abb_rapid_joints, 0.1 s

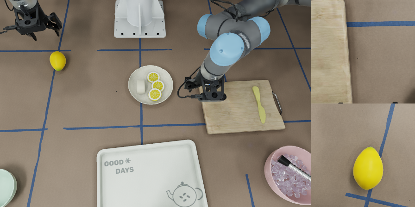R joints 26 -102 134 -83 110 56, 240 -385 139, -7 -3 -100, 24 -97 1, 87. L joints -43 -124 -94 -84 -125 -53, 482 227 97, -13 1 -99, -2 -100 -1, 68. Camera 854 -1 801, -41 7 -91, 6 100 5
T_ROB_R: MoveAbsJ [26.3,-101.9,133.9,-82.9,109.8,56.2], vmax, fine, tool0;
T_ROB_R: g_MoveTo 86.8;
T_ROB_L: MoveAbsJ [-43.2,-123.8,-94.0,-84.5,-124.7,-53.5], vmax, fine, tool0;
T_ROB_L: g_MoveTo 68.0;

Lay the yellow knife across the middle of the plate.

T_ROB_R: g_MoveTo 87.5;
T_ROB_L: MoveAbsJ [-51.6,-116.4,-95.1,-80.6,-132.5,-41.2], vmax, fine, tool0;
T_ROB_L: g_MoveTo 58.0;
